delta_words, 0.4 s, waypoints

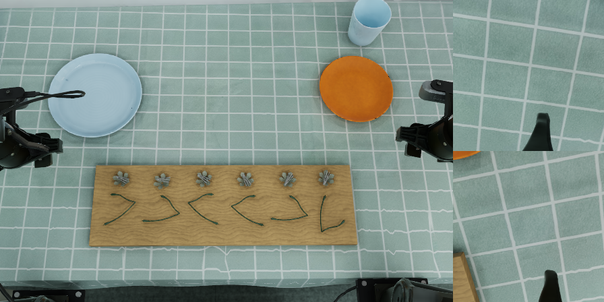R 358 747 268, 2 99 12, 98 0 -20, 49. L -315 747 250, -1 99 12, 99 0 11, 50. Camera 847, 2 94 34, 100 -2 0

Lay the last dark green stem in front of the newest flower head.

R right 0 open 1 L left 1 up 1 away 1 tipaway 0 open 1
